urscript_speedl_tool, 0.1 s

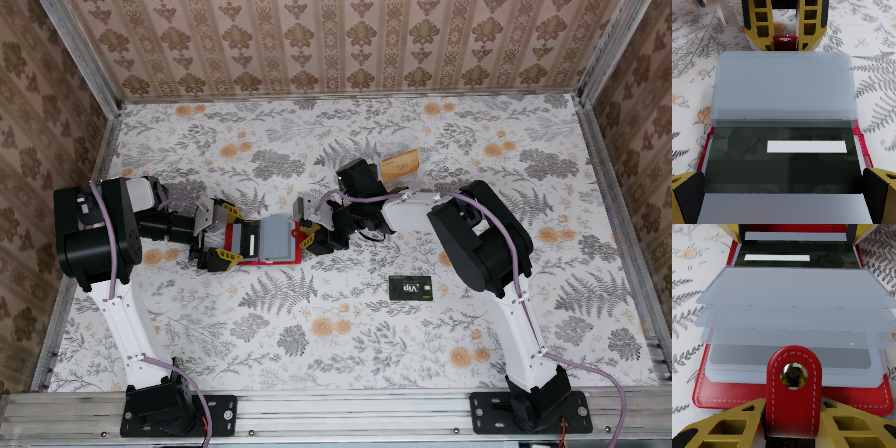R -94 928 506, -83 56 -6, -8 0 100, 22. L -235 914 502, 89 45 4, 5 -1 -100, 84. Camera 947, -3 86 50, 100 3 0

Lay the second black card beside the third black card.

speedl(in_tool([0.000, 0.000, 0.000, 0.00, 0.00, 0.00]), a=5) # right
rq_move(222) # right
speedl(in_tool([0.000, -0.001, -0.027, 0.00, 0.00, 0.00]), a=5) # left
rq_move(51) # left
